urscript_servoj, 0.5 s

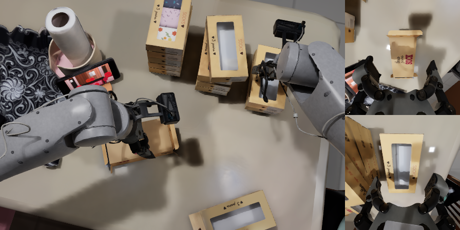R joints -4 -64 -4 -60 2 34 55, 595 -191 97, 32 -1 -95, 2 -100 2, 120. L joints 47 -47 -37 -112 36 -12 -75, 363 111 107, 15 -32 -94, -90 -43 0, 121. Camera 227 14 884, 24 5 -97, 22 -98 0
servoj([-0.0662, -1.1219, -0.0733, -1.0388, 0.0327, 0.5979, 0.9604]) # right
rq_move(2) # right
servoj([0.8174, -0.8252, -0.6495, -1.9565, 0.6222, -0.2015, -1.3171]) # left
rq_move(0) # left

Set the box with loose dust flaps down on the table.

servoj([0.0485, -0.9750, -0.0521, -1.2520, -0.0008, 0.6616, 1.0881]) # right
rq_move(0) # right
